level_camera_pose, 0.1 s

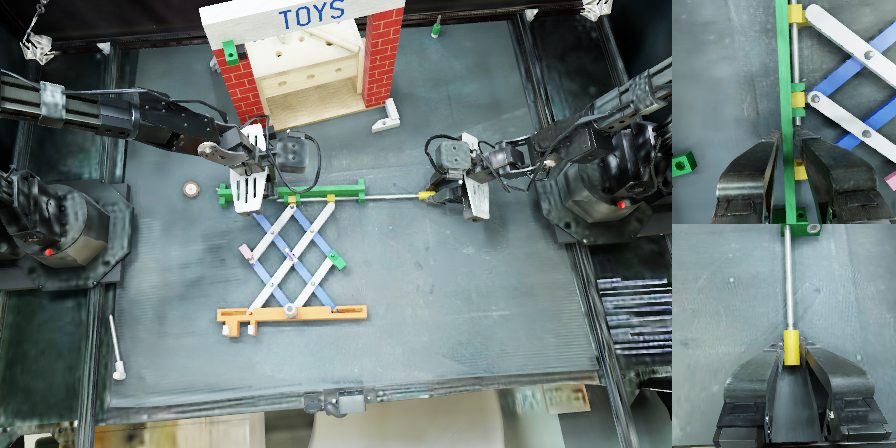R 163 804 328, -68 74 -2, -3 0 100, 12. L -122 783 330, 34 94 1, 3 0 -100, 9. Camera 818, -1 95 32, 100 1 0
R541701332432574498497500600012 L470696332534594501503500400009

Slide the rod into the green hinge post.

R538701332432573498497500600005 L470696332534594501503500400000
